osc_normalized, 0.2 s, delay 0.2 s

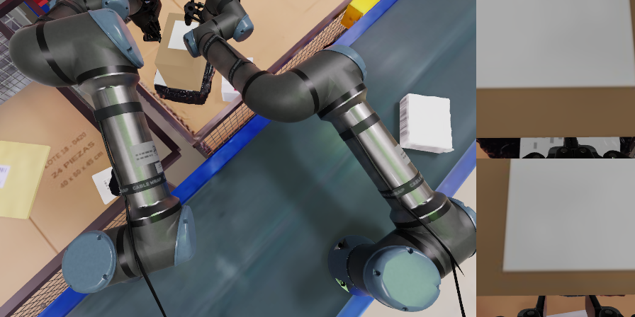R 803 204 281, 3 36 -93, 99 -10 -1, 40. L 824 380 283, -3 -29 -96, -99 10 0, 0. Camera 75 -1 1147, 27 4 -96, 5 -100 -2

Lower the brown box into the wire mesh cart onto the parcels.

[-0.003, -0.032, 0.059, 0.000, 0.000, 0.000, 0.11, 0.006, 0.034, 0.056, 0.000, 0.000, 0.000, 1.00]
